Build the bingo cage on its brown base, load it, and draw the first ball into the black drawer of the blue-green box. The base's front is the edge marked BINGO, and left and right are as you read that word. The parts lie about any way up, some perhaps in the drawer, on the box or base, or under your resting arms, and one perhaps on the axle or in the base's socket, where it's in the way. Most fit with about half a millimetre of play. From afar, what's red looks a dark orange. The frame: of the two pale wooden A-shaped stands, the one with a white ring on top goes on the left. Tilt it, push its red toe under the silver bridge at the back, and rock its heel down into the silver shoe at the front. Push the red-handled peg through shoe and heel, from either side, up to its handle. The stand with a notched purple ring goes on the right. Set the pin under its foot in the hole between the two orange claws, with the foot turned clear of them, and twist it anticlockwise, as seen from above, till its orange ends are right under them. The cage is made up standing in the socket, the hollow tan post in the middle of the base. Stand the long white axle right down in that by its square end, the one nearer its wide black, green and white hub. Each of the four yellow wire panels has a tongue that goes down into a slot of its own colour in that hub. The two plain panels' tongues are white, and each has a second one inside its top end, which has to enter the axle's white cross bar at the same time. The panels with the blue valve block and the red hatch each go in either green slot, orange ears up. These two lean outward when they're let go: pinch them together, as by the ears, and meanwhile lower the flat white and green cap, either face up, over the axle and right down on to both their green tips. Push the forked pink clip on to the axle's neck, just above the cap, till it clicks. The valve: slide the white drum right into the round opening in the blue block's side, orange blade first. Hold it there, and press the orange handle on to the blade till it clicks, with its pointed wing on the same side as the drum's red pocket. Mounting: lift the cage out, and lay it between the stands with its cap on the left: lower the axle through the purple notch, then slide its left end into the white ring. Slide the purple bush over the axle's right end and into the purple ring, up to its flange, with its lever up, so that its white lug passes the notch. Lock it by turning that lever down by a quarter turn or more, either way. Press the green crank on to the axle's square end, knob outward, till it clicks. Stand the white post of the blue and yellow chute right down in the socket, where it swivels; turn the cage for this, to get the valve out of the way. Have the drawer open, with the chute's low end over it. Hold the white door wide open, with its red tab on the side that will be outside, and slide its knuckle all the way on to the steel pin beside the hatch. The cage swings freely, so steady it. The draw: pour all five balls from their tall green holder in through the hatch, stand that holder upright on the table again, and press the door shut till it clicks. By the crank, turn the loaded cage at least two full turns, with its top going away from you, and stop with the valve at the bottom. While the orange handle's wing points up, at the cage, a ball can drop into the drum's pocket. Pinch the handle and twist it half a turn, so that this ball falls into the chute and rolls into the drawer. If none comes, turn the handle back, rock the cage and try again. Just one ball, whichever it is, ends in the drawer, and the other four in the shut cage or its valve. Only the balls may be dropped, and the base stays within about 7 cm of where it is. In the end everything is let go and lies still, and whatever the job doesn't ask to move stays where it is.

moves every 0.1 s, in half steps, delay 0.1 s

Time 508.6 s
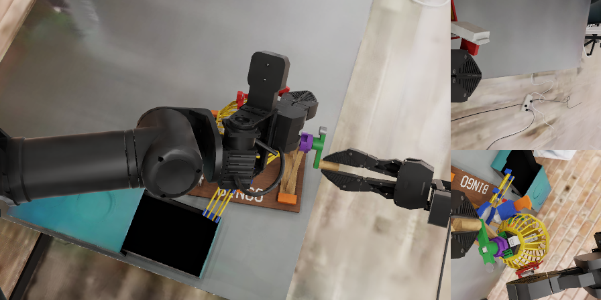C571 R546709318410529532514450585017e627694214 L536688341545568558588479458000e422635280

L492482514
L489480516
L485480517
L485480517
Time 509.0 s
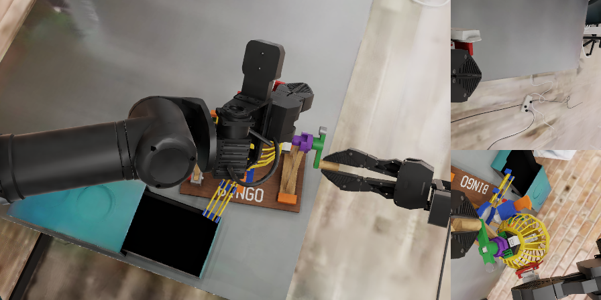C571 R546709318410529532514450585017e627694214 L534684344545568558588479457000e421633279

L486482515
L484482514
L486484513
L485486510
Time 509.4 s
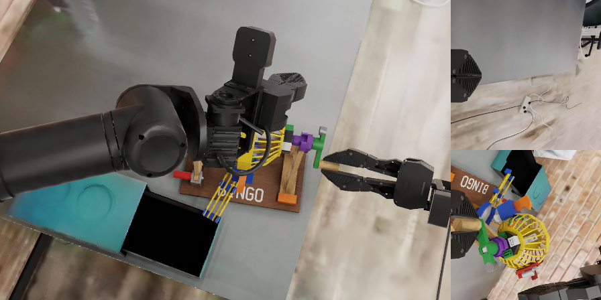C571 R546709318410529532514450585017e627694214 L531681347544568558588479457000e420631278

L480486511
L485488510
L481492507
L478496504
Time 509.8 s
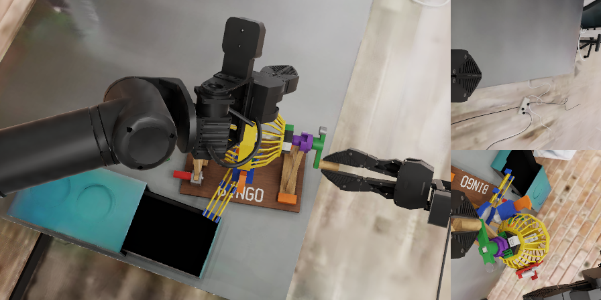C571 R546709318410529532514450585017e627694214 L527680349544568558588479457000e418630277

L476496506
L479500501
L480504499
L482504499
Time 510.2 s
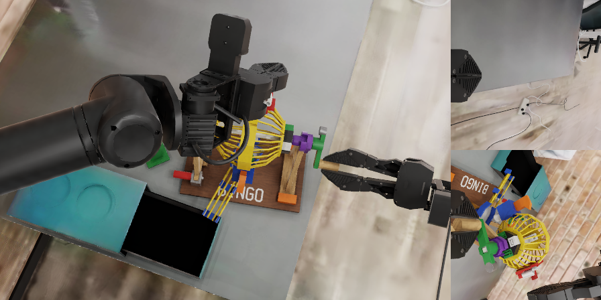C571 R546709318410529532514450585017e627694214 L523679350545568559588479457000e415631275

L484504498
L490502499
L492504498
L490504497
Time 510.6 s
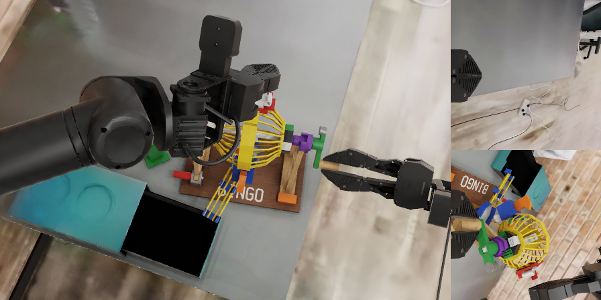C571 R546709318410529532514450585017e627694214 L520680350545568559588479457000e413631274

L488506497
L488506497
L491506495
L491506495
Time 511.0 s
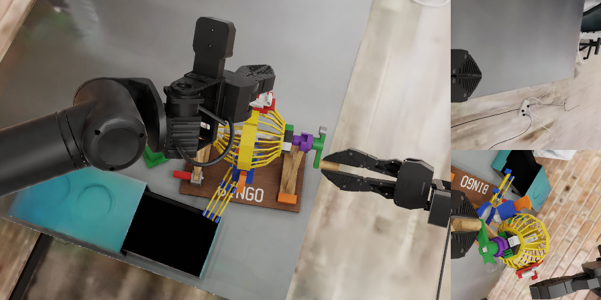C571 R546709318410529532514450585017e627694214 L518680350545567559588479457000e411631273

L495504496
L494504498
L495504496
L495506496
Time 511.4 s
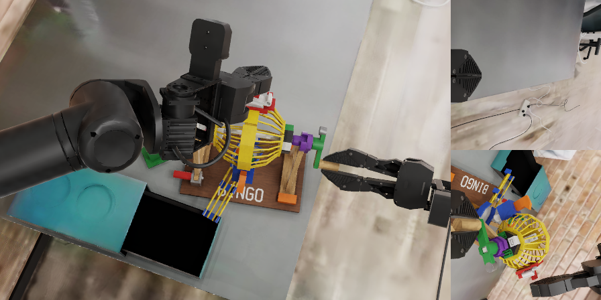C571 R546709318410529532514450585017e627694214 L517681350545567559588479457000e410632272

L495506496
L493506496
L493506496
L493508494
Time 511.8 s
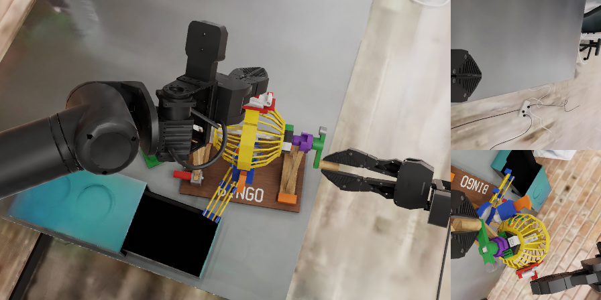C571 R546709318410529532514450585017e627694214 L516682349545567559588479457000e409632271

L495506496
L497506497
L497508495
L498510493
